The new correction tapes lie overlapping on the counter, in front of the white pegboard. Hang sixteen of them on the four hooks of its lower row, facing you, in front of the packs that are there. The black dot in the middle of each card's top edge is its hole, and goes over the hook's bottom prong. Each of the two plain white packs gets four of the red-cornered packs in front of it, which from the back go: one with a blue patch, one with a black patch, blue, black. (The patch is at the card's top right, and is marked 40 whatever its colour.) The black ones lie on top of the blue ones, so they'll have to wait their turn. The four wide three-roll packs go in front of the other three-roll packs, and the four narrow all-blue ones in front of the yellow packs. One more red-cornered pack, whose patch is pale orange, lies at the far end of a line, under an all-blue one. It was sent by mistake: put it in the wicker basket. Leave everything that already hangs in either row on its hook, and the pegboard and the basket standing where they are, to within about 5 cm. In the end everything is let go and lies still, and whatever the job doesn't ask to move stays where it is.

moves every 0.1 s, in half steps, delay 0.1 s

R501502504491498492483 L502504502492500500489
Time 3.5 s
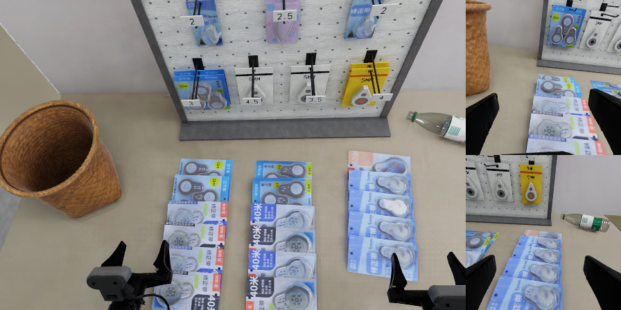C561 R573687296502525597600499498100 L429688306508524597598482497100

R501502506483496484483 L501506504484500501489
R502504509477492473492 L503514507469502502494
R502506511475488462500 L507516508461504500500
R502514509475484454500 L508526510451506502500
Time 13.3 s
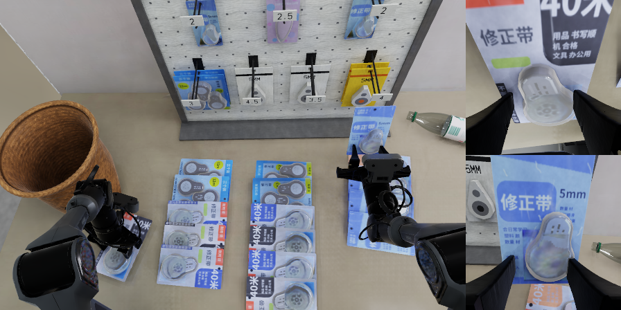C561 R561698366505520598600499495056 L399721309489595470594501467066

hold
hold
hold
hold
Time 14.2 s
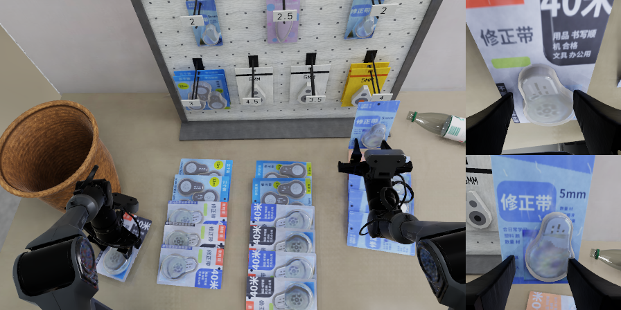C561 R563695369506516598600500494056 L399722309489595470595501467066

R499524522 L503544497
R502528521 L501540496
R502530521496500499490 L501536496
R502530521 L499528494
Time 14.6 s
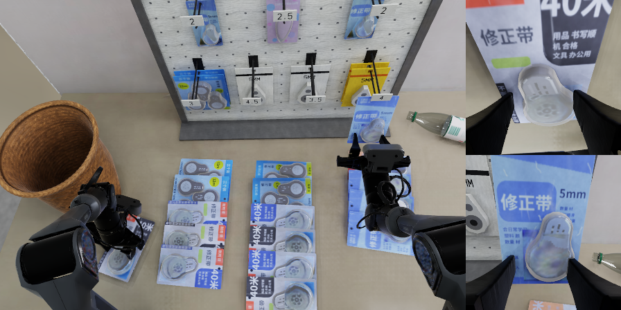C561 R563696373507515599600501493056 L399728310490595470594500467066

R500530520 L499522494
R498524526498500500490 L499518494
R497520532500500500490 L499514494
R496518540502500498490 L500512492
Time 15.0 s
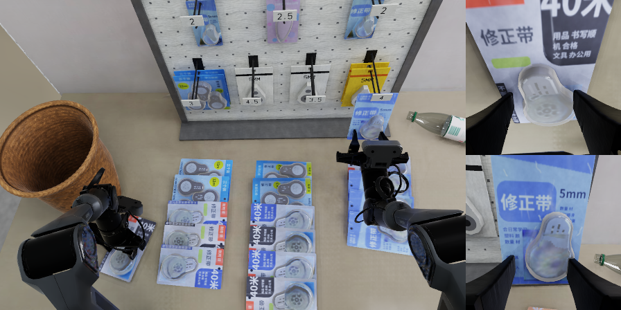C561 R563698377508514599600501492056 L399730310490595471595500467066

R499516545504500499490 L500510492
R499516551504500499490 L500510492
R502516556506502499490 L499508494
R500516555507502497490 L499504496
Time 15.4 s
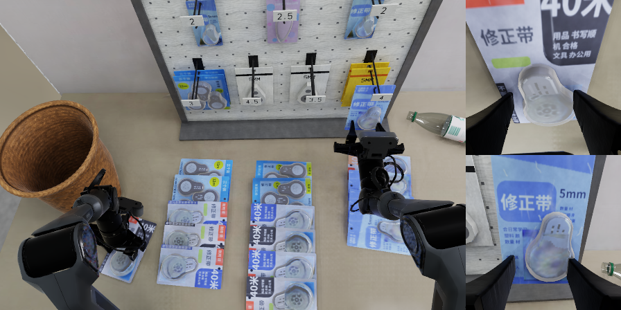C561 R563698385508510599600502491056 L399731309490595470595500468066

R501516551507500497490
R503512542505500497490
R503508533505502495490
R500510520
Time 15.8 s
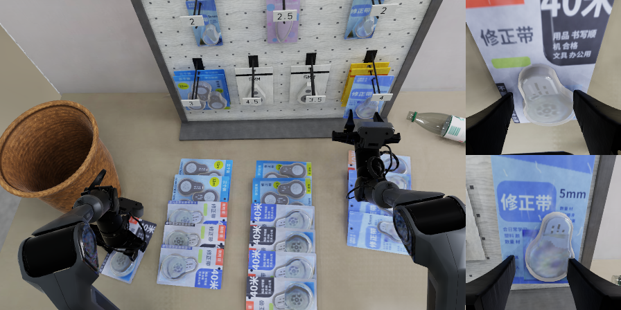C561 R564698393510505599599503490056 L399731309490595470595500468066

R500512510
R500512502
R500512500
R500512500
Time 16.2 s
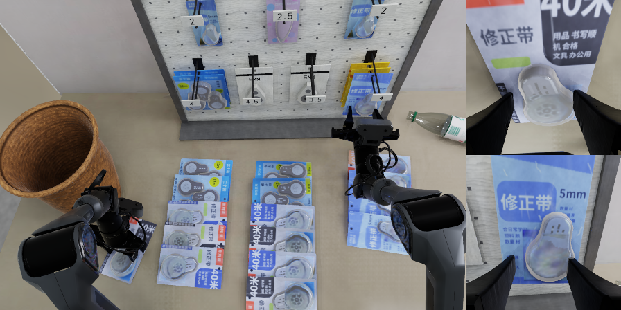C561 R564698395510503599599502490056 L399731309490595470595500468066

R500512500
R500508500
R500504500
hold
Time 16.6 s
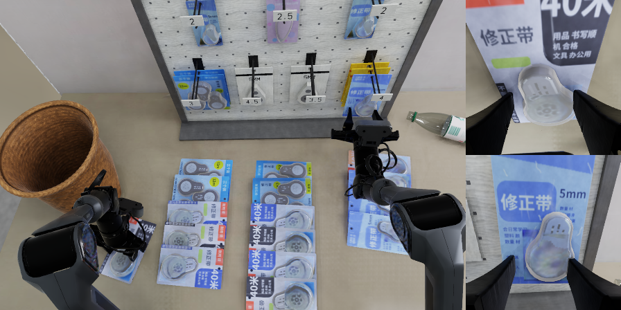C561 R564700395510504599600501490056 L399731309490595470595500468066

hold
R500500500498498500515 L500500500500502500515
R498500500498498500515 L500500500500502500515
R498502491498498502512 L500490500504502501513
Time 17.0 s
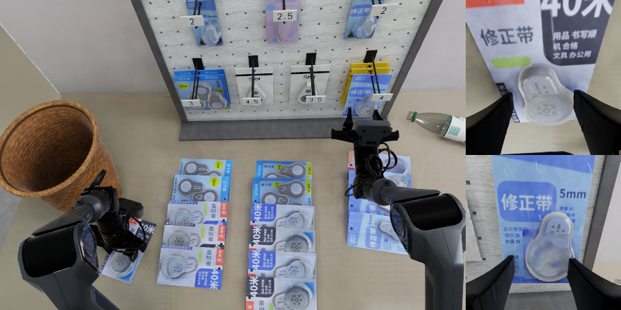C561 R564700395510504599599501490063 L399731309490595470595500468072

R496502483496498501500 L502480502510500502500
R495502458490498500500 L501456506520500504500
R493500437486496499500 L500434510529500506500
R493504417478492487514 L509430508531510507510
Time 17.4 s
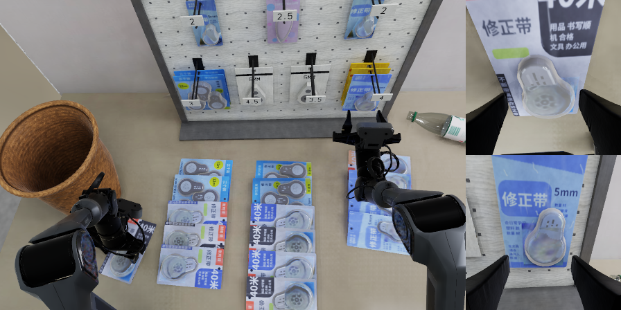C561 R565700392510506599599500490070 L399728308489596475595503468079

R495512407470490477514 L520438502528520504510
R498520395459484461507 L533450497524534503506
R501524390453480453500 L544458497520544500500
R509526383450476446500 L552464497518552500500
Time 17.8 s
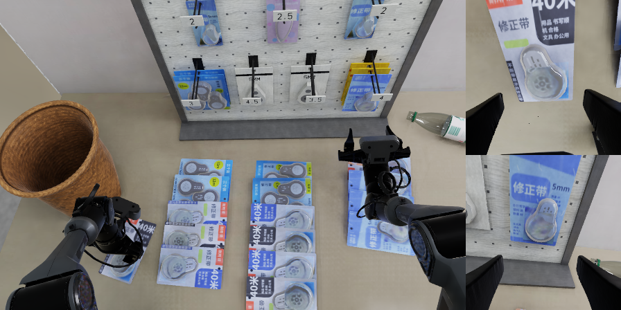C561 R565700377507520598599486496083 L402718307484598489591510459089

R515528381451474442500 L556468496516556499500
R518530377449470440500 L562474497516560499500
R517530375449466440500 L566476498517564497500
R517530373449464440500 L570478497517566497500
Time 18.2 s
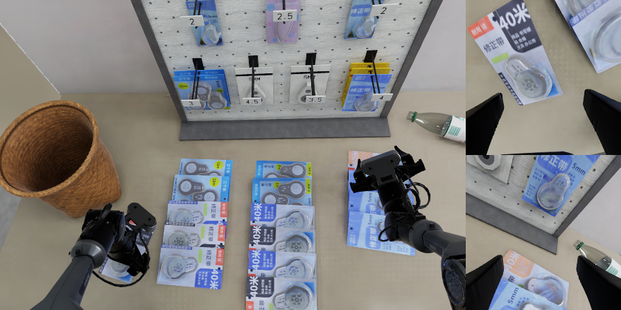C561 R568701359504542591589457516083 L410714304482598500574514434089

R519530371451462442500 L572478497517566497500
R519530371451458444500 L576480498517566496500
R519528371452458447500 L577480496518568494500
R519528375454458449500 L577480496520566494500
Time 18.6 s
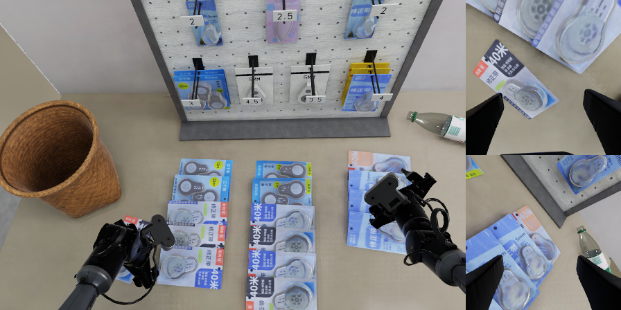C561 R572703340503562579565439545083 L420711303485598513546518413089

R518526379455456452500 L577482496520566494500
R516526387458458458500 L574482498518562494500
R517524391459460463500 L572482497518560494500
R514524405464464468500 L564482497516552493500
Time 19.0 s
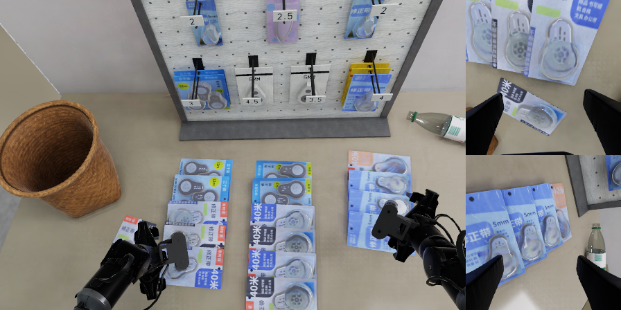C561 R575705323504576565535438570083 L431710301493597524512525404089

R510522416469470475500 L558484498516544493500
R504520442478482487500 L539488500511528494500
R502516464485490493500 L524490503508514493500
R499514477490496498500 L515490505505506495500
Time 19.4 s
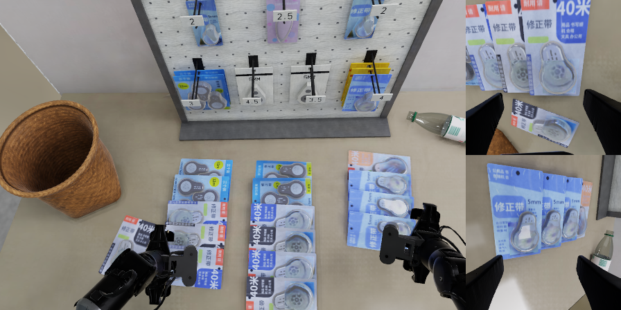C561 R577706313505583556515444581083 L437709300501596530493530405089

R500512482492500500500 L513490505505504495500
R499512484494500501500 L511492504505504495500
R499510484494500501500 L511490506505504495500
R499510485 L509492504505502497500
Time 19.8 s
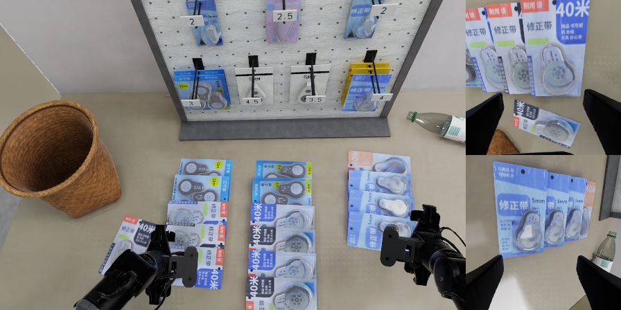C561 R577706312505584555514445582083 L438708301501595531491531405089

R498508489 L507494504
R499504496 L505496503
L502498502
L502498502
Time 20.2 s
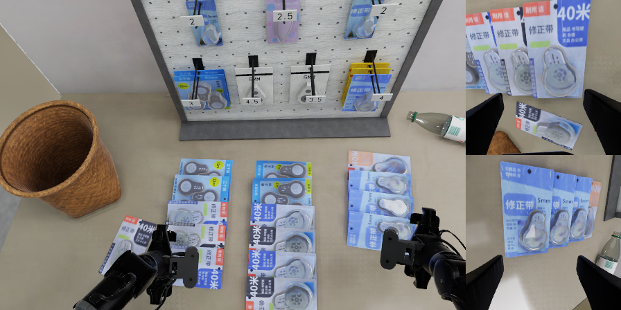C561 R577707310505585553514447583083 L439708301503595532490532406089

hold
hold
hold
hold
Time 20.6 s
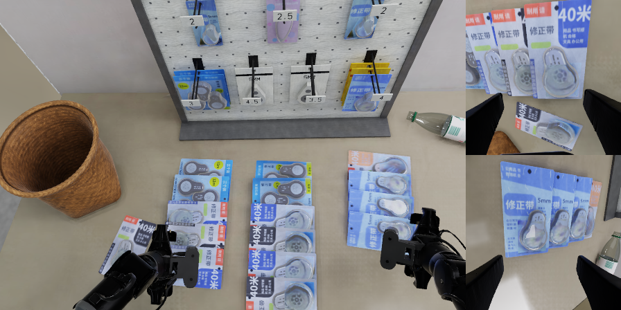C561 R577707310505585553514447584083 L439708301503595532491532406089

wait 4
R505520507489502502500 L493516503503502497500
R509538514479502502500 L489532506506502493500
R513560525471504504500 L478554506510502492500
R516576532464506505500 L475568503510502492500
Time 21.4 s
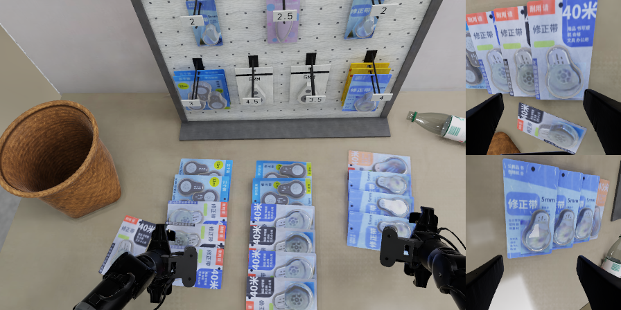C561 R577711311505588547515453587083 L438710302505594535491535407089

R514576530466506505500 L477570501508500493500
R513572527471506504500 L479570502
R510558521479504504500 L485560501490498500500
R507546516483504503500 L492554498479498504500
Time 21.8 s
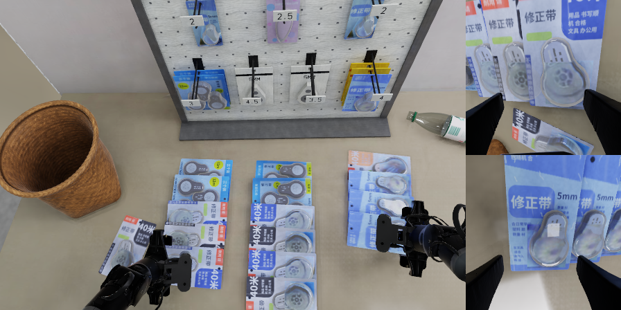C561 R579724315504596529517471594083 L435720304509591540491541409089

R504530511489502502500 L493546494472500508500
R504520511494502501500 L493540494471500510500
R502512509 L493530496478500508500
R503506507 L493524494482500506500
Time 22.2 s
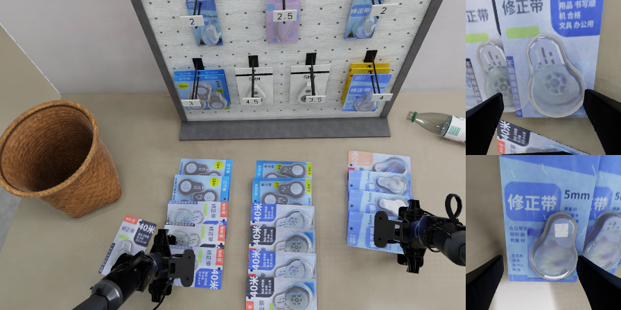C561 R580729316503597522518478596083 L434727303505596527490528404089

R503502507 L493514492489500504500
R503502507 L495510493491500502500
R501502506 L495506493493500503500
R501502504 L493506492493500503500
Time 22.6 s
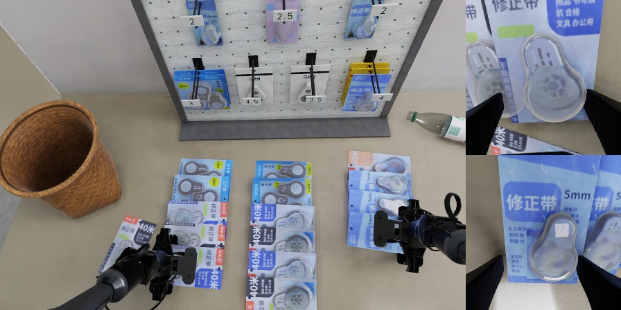C561 R580729316503598522518478596083 L434729303504597523489524403089

R501502504 L494506490493500503500
L494508490493500503500
L496506491
L497504495
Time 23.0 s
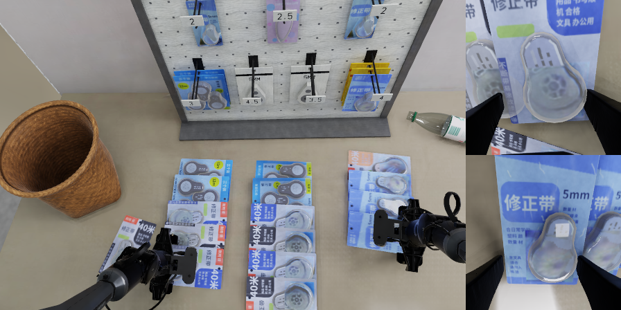C561 R580729316503598522519478596083 L434729303504597522489523403089

hold
hold
hold
hold
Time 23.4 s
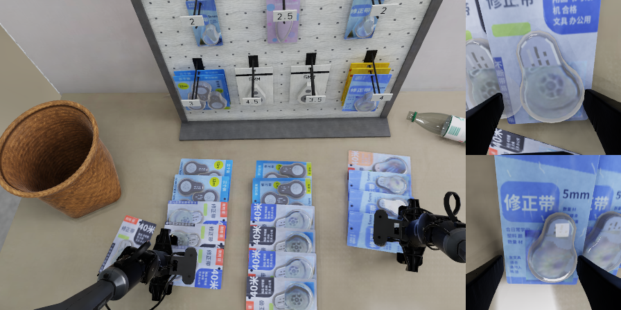C561 R580729316503598522519478596083 L434730303503598521489521403089

R500500500500500500460 L500500500500500500460
R500500500500500500460 L500500500500500500460
R500500500500500500460 L500500500500500500460
R500502500500500500460 L500500500500500500460
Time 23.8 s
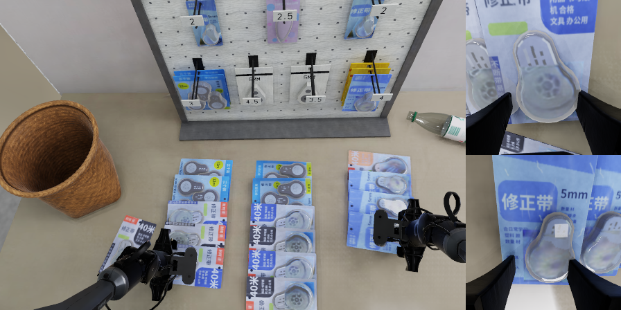C561 R580729316503598522519478596056 L434730303503598521489521403069

R500492500502500500460 L500492500504500499460
R500484500506500499460 L500484502511500498460
R502466502513500499490 L500466502524500493490
R500448502519500498490 L500452500535500489490
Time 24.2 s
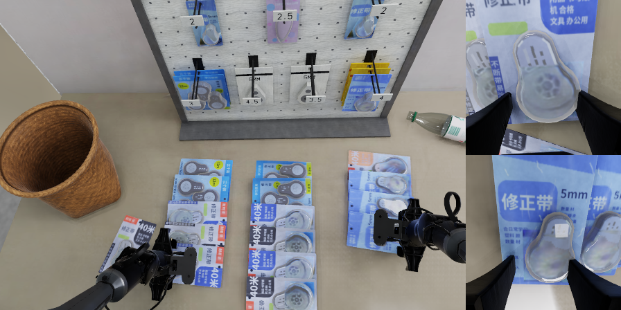C561 R580728317503597523519477595056 L434728303504597524489525404069

R496444507526508502490 L515444507533488480490
R491446514532516505490 L533442519527476469490
R484450529536526512490 L554442536517462457490
R479452542539534517490 L569440550513456448490
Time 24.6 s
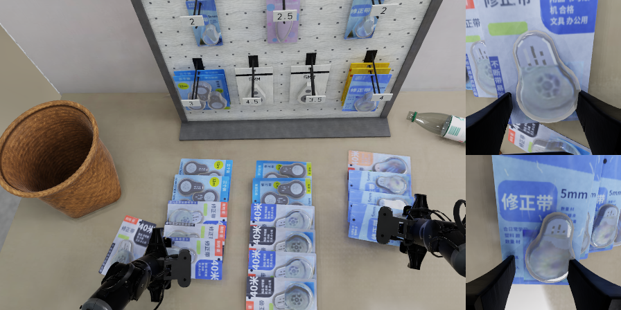C561 R580720319505593537523463590056 L436720305511591540498541409069

R471456551542540525490 L585440571515454442490
R469458557545542530490 L592446585517456440490
R469464561546542534490 L597454601521458441490
R466466564547544541490 L600462607522458443490
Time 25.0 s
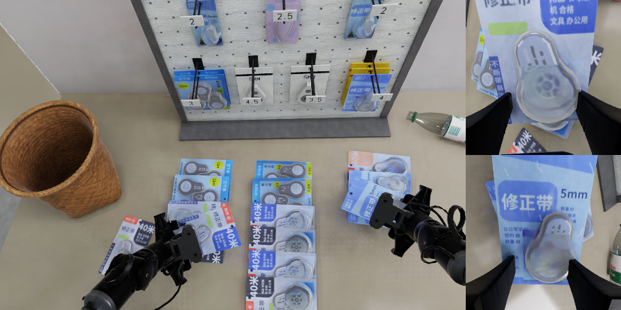C561 R576713328504583556545449573056 L448712316525583551531543415069

R465476566545544548490 L598470613524458444490
R465484566544544552490 L598472617528456445490
R463490568543540556490 L597476619530454445490
R463490568543538556490 L595476619532452446490
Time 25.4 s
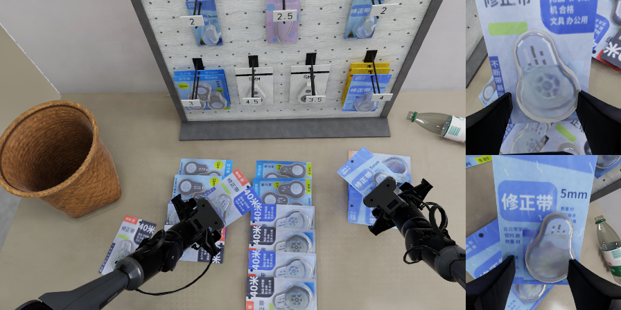C561 R570710340501567574573449545056 L464711332533569564559538428069

R465488566542538560490 L587476617534446446490
R469484567544536561490 L582476614536444446490
R473476568544532561490 L571472605538446449490
R477468571547528559490 L563468599537446451490
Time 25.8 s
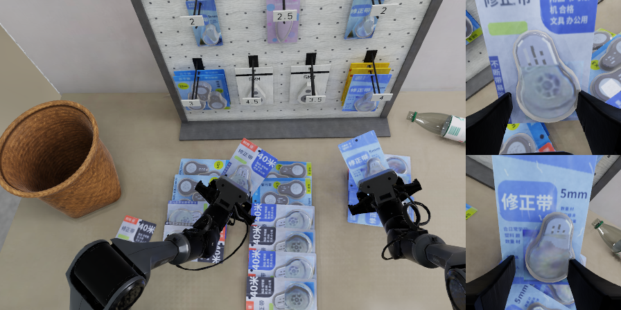C561 R564710351499550587593469519056 L480712351529550582583529453069

R482460566544522552490 L549462586536452455490
R487456561541518546490 L539456576535456459490
R497444551534514530490 L520444558529470467490
R507438542527510516490 L505432542524480474490
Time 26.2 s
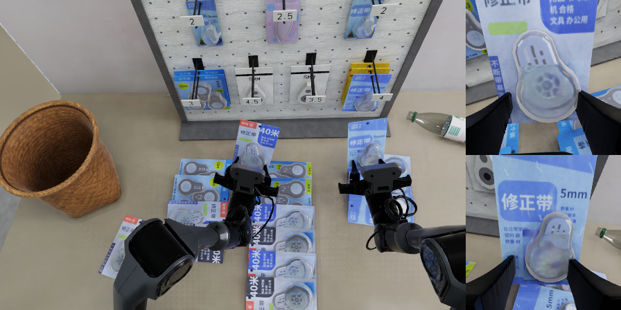C561 R561706361499530595600494503056 L488709365515530594597515480069

R512442529519508506490 L497434526518488481490
R512452521516506503490 L492442519515492487490
R510464510512504503490 L492454510510494490490
R511470506510504502490 L492460509510494490490
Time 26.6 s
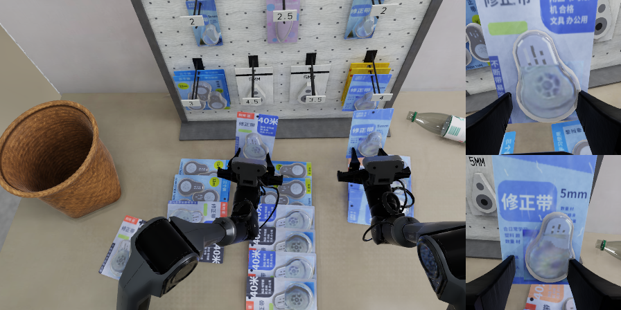C561 R561701366500522598600498500056 L490704369512523596598510485069

R509474504508504500490 L494464507510496492490
R507474504508504500490 L495466505508496491490
R507474504508504502490 L495466505508496491490
R507476504508502502490 L495466503508496493490
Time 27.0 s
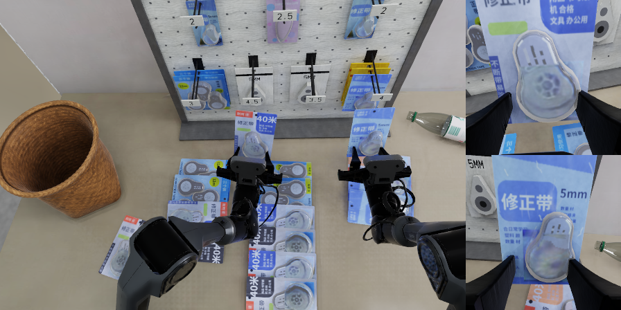C561 R562700366501521598600499499056 L490703369512522597599509486069

R505480503506502501490 L495472503508496493490
R504486501 L497482503505498497490
R502494500 L498492502
hold
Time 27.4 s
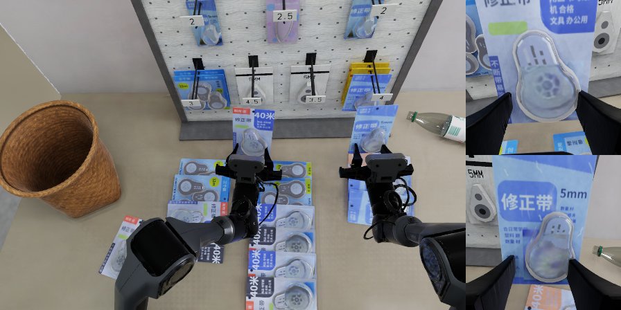C561 R562698367502518598600499498056 L489700370511519598599507487069

hold
hold
hold
R500502508 L501504506500498500490
R503504515 L499506512
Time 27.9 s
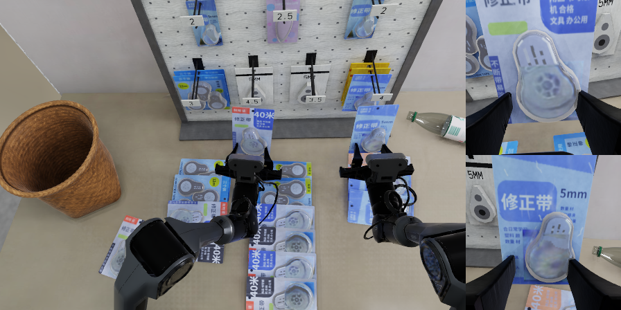C561 R562697367502518598600499498056 L489699370511519598599506487069

R504506521502502500490 L502506519502496498490
R503516523 L503512523
R501522523 L503518523500496500490
R501520523 L503520523
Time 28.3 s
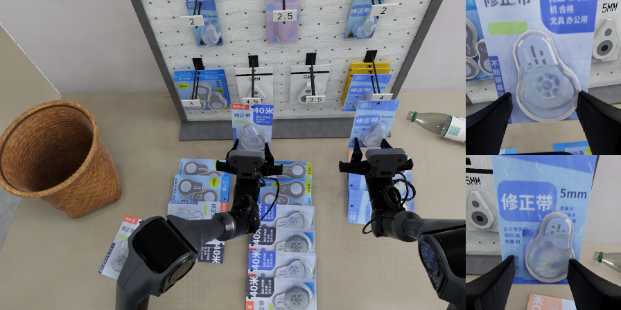C561 R563696370502515599600500498056 L489698373510517598599505489069

R503522523 L504522521500496500490
R504524521498502500490 L504524521
R504528521 L504524521
R502528521 L501524523500496500490
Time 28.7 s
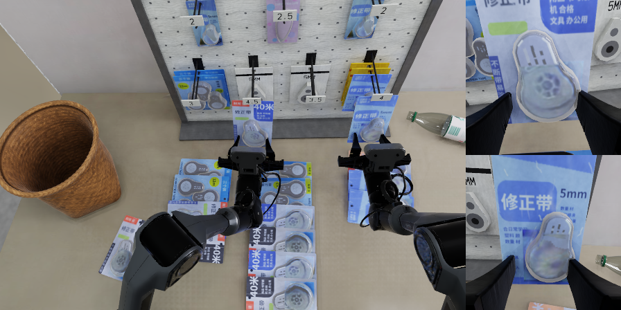C561 R563697374503514599600500497056 L490700377508516598600504491069

R500522527500502500490 L506520530500496498490
R502518531 L509516535503496497490
R502514539502502500490 L509512543505496495490
R503512544504502499490 L510512549506494493490
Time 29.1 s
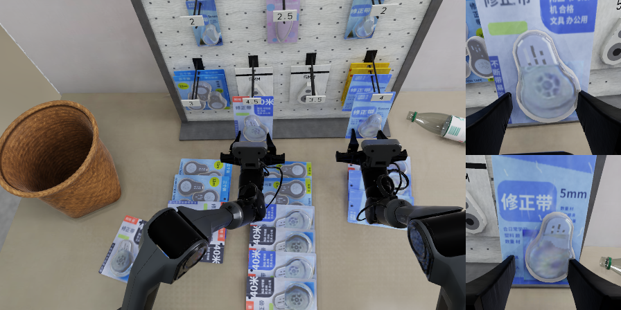C561 R563699379504513599600501496056 L491701382506513599600502494069

R504516548504502499490 L510514557507494495490
R506518548504502499490 L509512561509494496490
R505512542505502497490 L505514560508494500490
R505508534505500497490 L504514558509494504490
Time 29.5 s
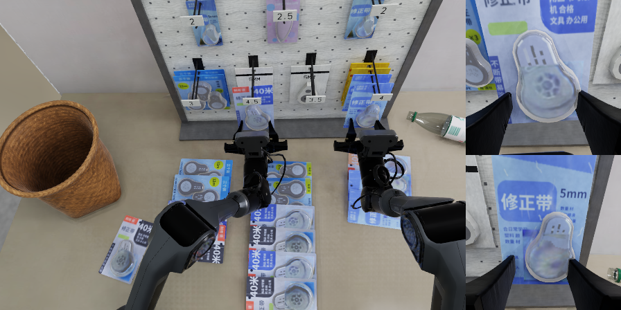C561 R563699387505508600600502495056 L493701392503508600600497497069

R504510519 L500510549507494506490
R504512509 L498508538507496508490
R500512502 L499508522503498507490
R498512500 L500510510
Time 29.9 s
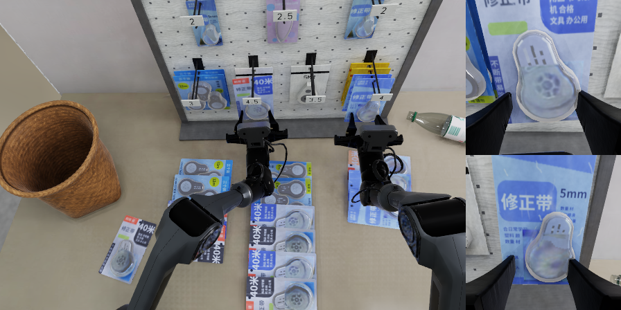C561 R564698390506506600600502494056 L493701400500503600600498500069

R498512500 L502512502
R498512500 L502512500
R498510500 L502512500
R498508500 L502514500
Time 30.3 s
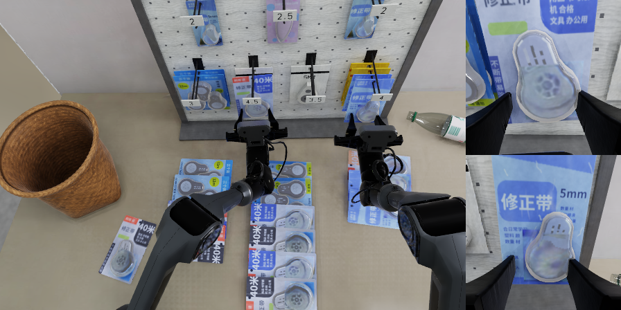C561 R564699390505506600600501495056 L492700400499502600600499501069

L502512500
L502508500
hold
hold
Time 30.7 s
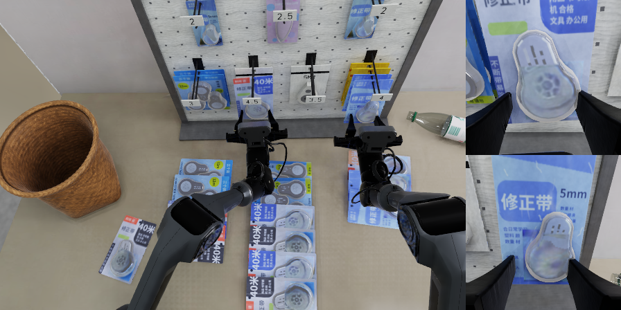C561 R564700390505506600600501495056 L492702400499503600600500501069

hold
R500502500498500500515 L500500500500500500515
R500500498498500500515 L500500498500500500515
R500502490498500500512 L500502490498502502513
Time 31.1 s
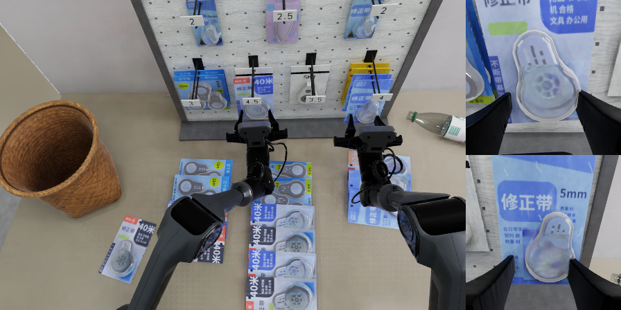C561 R564700390505506600600500495063 L492702400499503600600500501076

R500502482496500501500 L500502482
R499502459492500500500 L499502459492504507500
R497498438488498499500 L499498438490508510500
R498500426480496488514 L489496416483516523507
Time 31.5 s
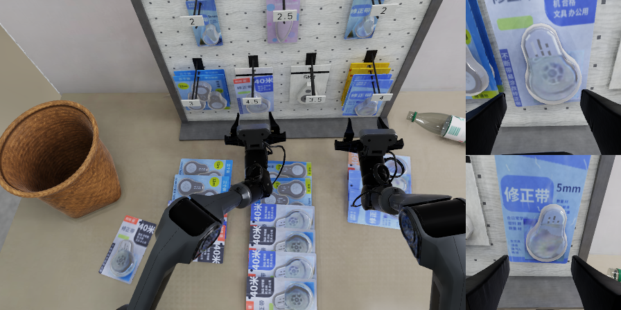C561 R564701387505509599600500495070 L491703397500506600600503500083

R501504420472494476514 L480498402478524534507
R505512419463488461507 L464504392475534548500
R510520416457484454500 L455510386472540553500
R518524414452482447500 L444516380471546559500
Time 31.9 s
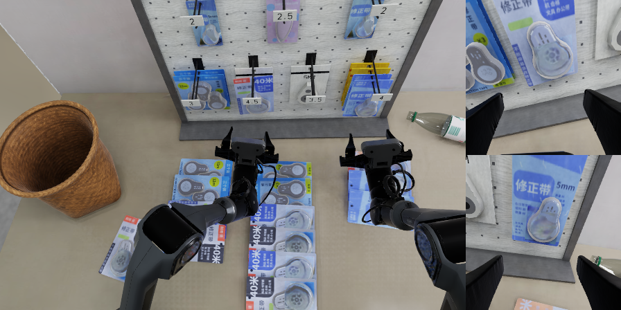C561 R565700375503522597599485500083 L487702382511518598597521486089

R523526413451480442500 L432516377472548562500
R525526411449474442500 L427518372474550562500
R526526409447470442500 L426518370476552562500
R528526408447466442500 L422520367478552565500
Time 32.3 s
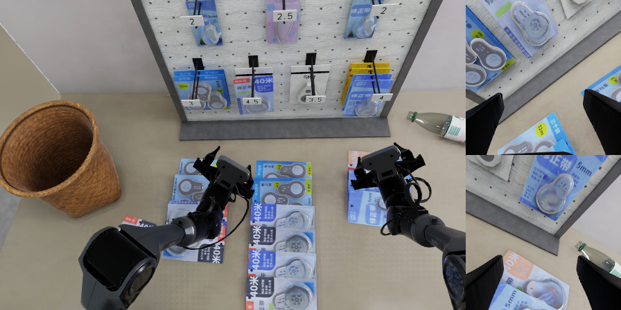C561 R569702362502545589588457519083 L475703362526538589578546457089

R526526407447464442500 L420522366480552565500
R526524407448462446500 L418524366484550566500
R524522407449460450500 L418526368484546566500
R526520409450460459500 L417526370487542563500
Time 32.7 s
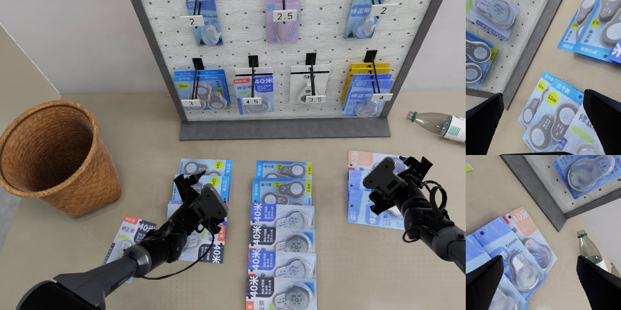C561 R573704349503566575563440550083 L462704342533556576542563435089

R523518413449458460500 L419526372485538560500
R519516422452456465500 L423526381486532554500
R517508430458458468500 L428526388487530552500
R515504440464462476500 L437524405490526545500
